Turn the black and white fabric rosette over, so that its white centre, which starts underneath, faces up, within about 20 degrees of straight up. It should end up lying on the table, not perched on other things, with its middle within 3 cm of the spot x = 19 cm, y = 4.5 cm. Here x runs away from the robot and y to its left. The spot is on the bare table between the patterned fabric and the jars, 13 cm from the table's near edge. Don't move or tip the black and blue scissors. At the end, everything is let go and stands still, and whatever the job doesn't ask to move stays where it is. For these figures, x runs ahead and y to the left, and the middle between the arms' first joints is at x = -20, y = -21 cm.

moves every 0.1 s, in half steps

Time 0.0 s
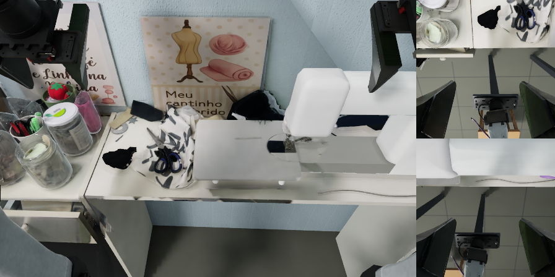C545 R576560345500589546600501498087 L440560349502589546600500496087

L501522506504500501500
L501544513506500499500
L502566519513500499500
L500562527523500499500
L500548533529502501500
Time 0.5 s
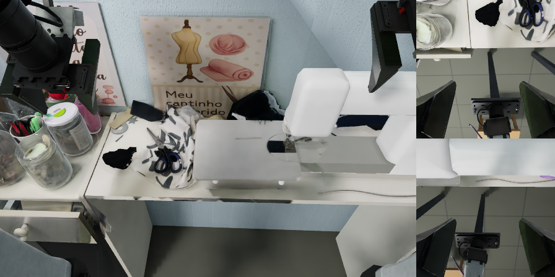C545 R576560345500589546600501498087 L440575348503591542600499496087

L502544542533502500500
L503546548535502500500
L505548547533502498500
L505548548535502498500
L506546553538502497500
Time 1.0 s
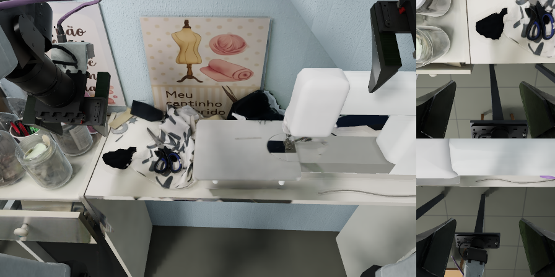C545 R576560345500589546600501498087 L440592352502586551600501496087

L508544553536504496500
L507542555538504495500
L509542558540504495500
L509538556540504495500
L507528555540502495500
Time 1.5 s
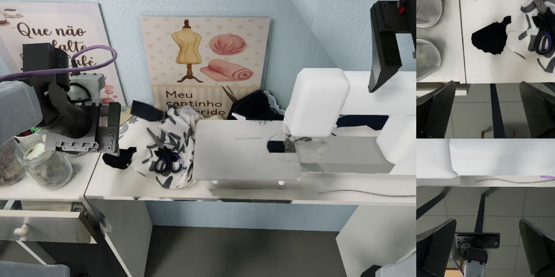C545 R576560345500589546600501498087 L440609356503581559600500495087

L507514557542502496500
L506506553538502495500
L507500547534504496500
L506494543530504495500
L506496536526504496500
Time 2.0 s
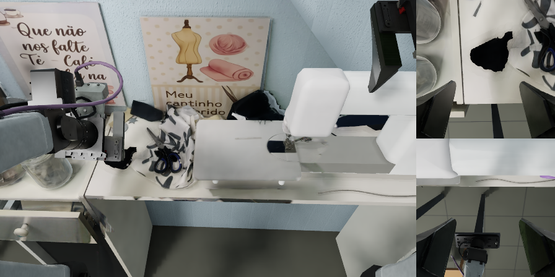C545 R576560345500589546600501498087 L441615360503572570600501494087

L505500532522502495500
L506502528517502496500
L505504524515502496500
L505502524515502496500
L505502520515502496500
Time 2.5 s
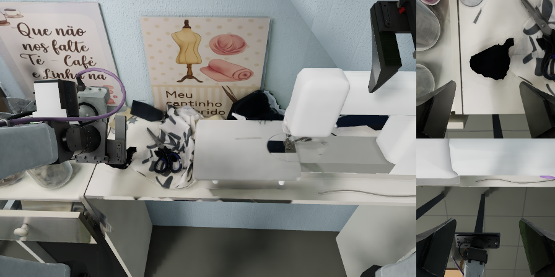C545 R576560345500589546600501498087 L440618362503568574600502494087

L506496518514502495500
L506490516512502495500
L506488516510502494500
L507490514508504494500
L507492512508504494500
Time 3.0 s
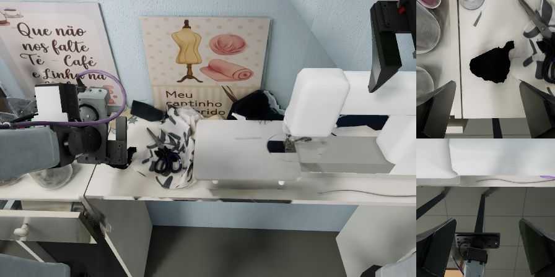C545 R576560345500589546600501498087 L441619363503566575600501494087

L505490512507502496500
L504492509505502495500
L503496505
hold
hold
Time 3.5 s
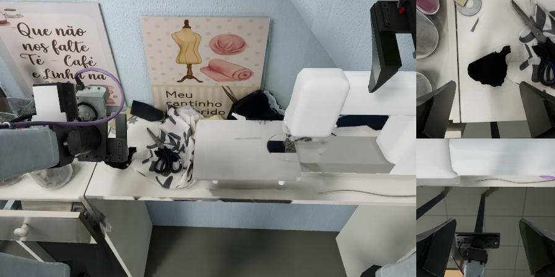C545 R576560345500589546600501498087 L441618365506563577600499493087

hold
hold
hold
L501516506
L501532513
L500544516
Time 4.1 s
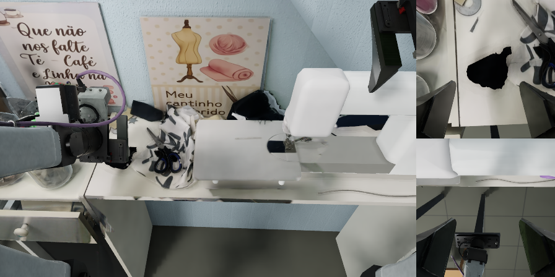C545 R576560345500589546600501498087 L441621366506564576600499493087

L502542517
L501528521
L501518523507500504500
L502512519507498504500
L501512515505498503500
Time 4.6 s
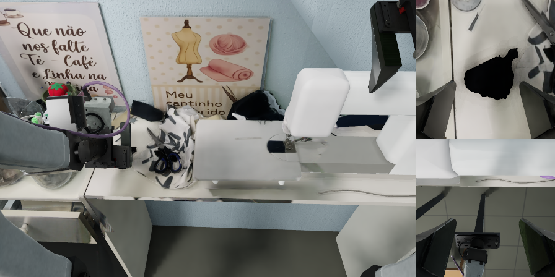C545 R576560345500589546600501498087 L441628368506564576600498494087

L501512513
L502514511
L502516509
L502514507
L503510505
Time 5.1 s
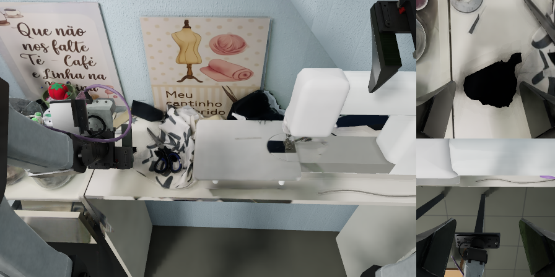C545 R576560345500589546600501498087 L441630370506563577600498494087

L503504503
hold
L502504499
L502504499
L500504498
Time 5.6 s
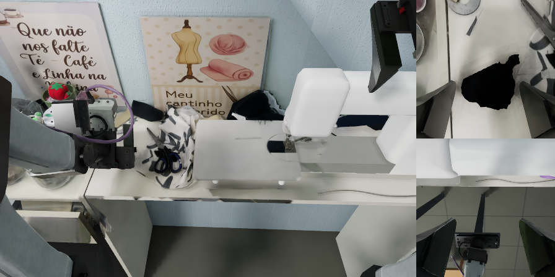C545 R576560345500589546600501498087 L442630370506563577600498493087

hold
L496502499
hold
hold
hold
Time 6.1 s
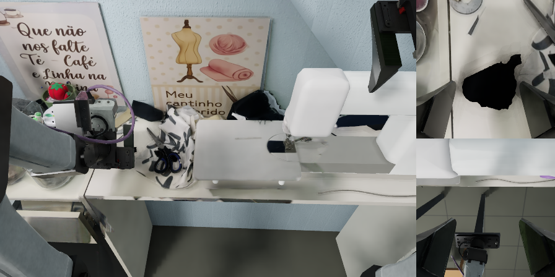C545 R576560345500589546600501498087 L441631370505563577600499494087

hold
L502502499500502500460
L502502499500502500460
L502500499500502500460
L500500500500500500460
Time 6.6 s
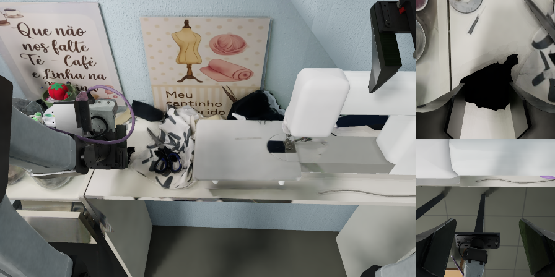C545 R576560345500589546600501498087 L441631370505563577600499494054

L500500500500500500460
L500500500500500500460
R477498492504498507500 L502482500498500493490
R456494487509494513500 L504464499497498489490
R429490479516490520500 L507444498492496475490
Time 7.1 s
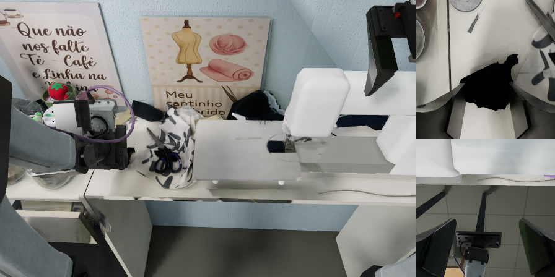C545 R574562344498589545600503500087 L441631370505565576600498495054

R407478475524488527500 L511422498489494462490
R421472479525492525500 L514424503492496463490
R419472485526494529500 L517424496490494458490
R414478491525492531500 L524430485485496453490
R423484496520492528500 L522436485488496458490
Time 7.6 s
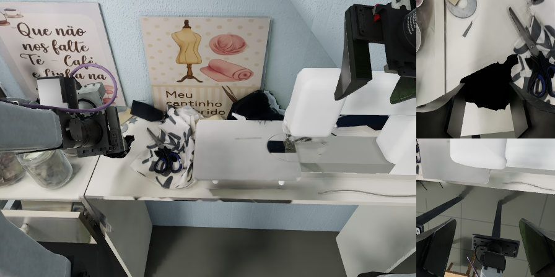C545 R559561339483583554598515508087 L443621370515567572598478500054

R417480496523492530500 L524426487488496456490
R414476500527494531500 L529422482487496452490
R424478498522494528500 L526428486490496458490
R419474501525494531500 L527424484490494454490
R416472506527494533500 L532422479489494450490
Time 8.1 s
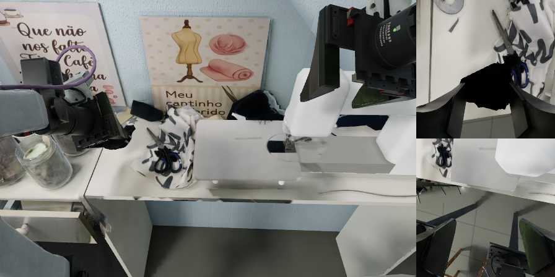C545 R545561338469574560595528515087 L446613369526568568590458507054

R427478505524494528500 L527428484492496457490
R422472508525492531500 L530420485492496455490
R416470515529494534500 L535416482489496450490
R427474511525494531500 L529424482492496457490
R426472515527494533500 L531420481490494454490
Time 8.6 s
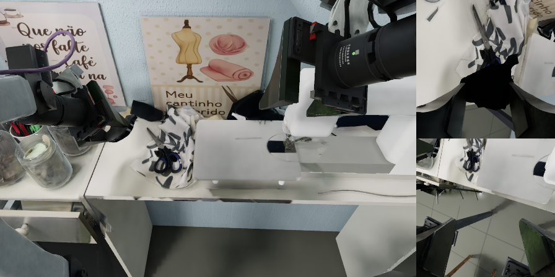C545 R530563337454563562589539525087 L450605368538565565578439515054

R423466520530496536500 L535420476489494450490
R436468517528496529500 L529426480492496457490
R429464520529494532500 L529420480493494453490
R426462525534496537500 L534414479492494449490
R415468527536494540500 L539410476489492442490
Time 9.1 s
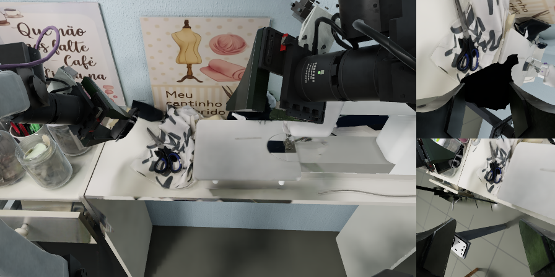C545 R516567338441550564580549535087 L454599366550560563560424525054

R409466527537492544500 L541404475488492439490
R413456536540494547500 L543406475488492437490
R414454541542494549500 L541408475487492435490
R416454541542492549500 L539414475485492435490
R417456544542492549500 L537422474485492435490
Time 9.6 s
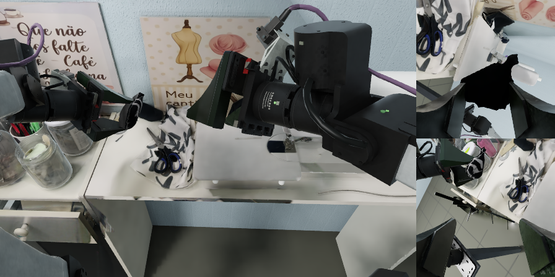C545 R500572342429529564566558548087 L461589364562548562531412536054

R422458543541490551500 L537432474485494435490
R427454540543490552500 L535432476487494435490
R433450537543488552500 L531432481490494438490
R440444529541486551500 L527432484493494443490
R453436517538488546500 L522436487497498452490
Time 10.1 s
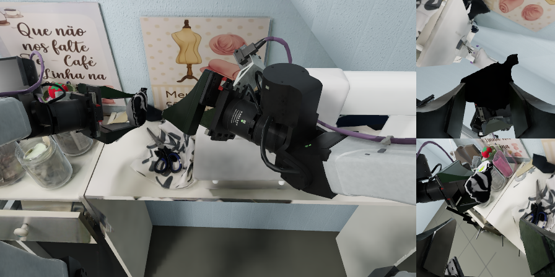C545 R488579351423506564552563558087 L466585362570532564497412548054

R463436509535486541500 L515440489498500458490
R470438503532488537500 L515444489500502465490
R475450502529488532500 L515450487501502469490
R482462500524490527500 L514454485502504474490
R484466498521490524500 L514456485503504478490
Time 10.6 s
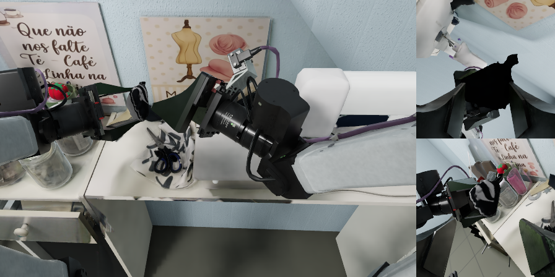C545 R483577355421487560541562567087 L467582362572522566479417551054

R488468497519490523500 L514458485503506480490
R490472498518492521500 L514462485503506480490
R490476500516492520500 L514464483503506480490
R493474496514492518500 L512466484504506484490
R495472495513494513500 L510468484505506489490
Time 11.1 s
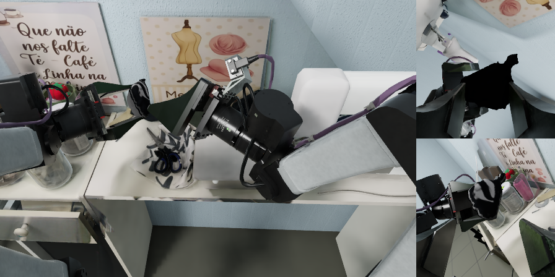C545 R480578356420479556534561571087 L467580362572517567470420552054

R498466493512494511500 L510468486506508493490
R499468494510496511500 L510474484505508495490
R499474496508496508500 L510476484505508497490
R499476496506498508500 L508478483505508497490
R499482498505498505500 L508482485504506499490
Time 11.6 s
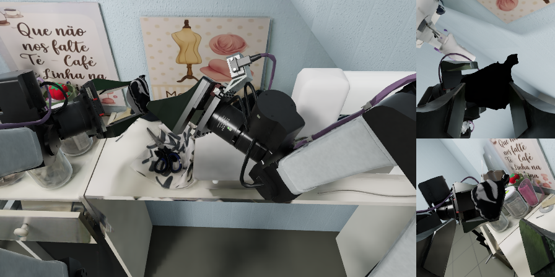C545 R480575355420474554531560574087 L468577361574514566469420551054

R500488500 L505488489
R498492501 L503494495
R498496501
R499498504
R499498504
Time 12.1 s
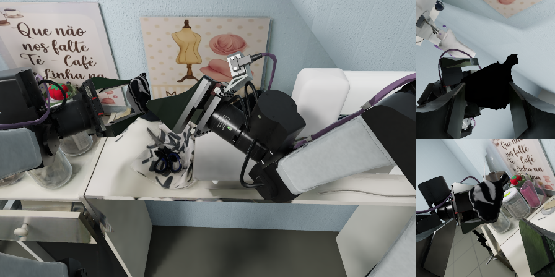C545 R480574355420473554530560575087 L469576360575513565470419550054

R500496502
hold
hold
hold
hold
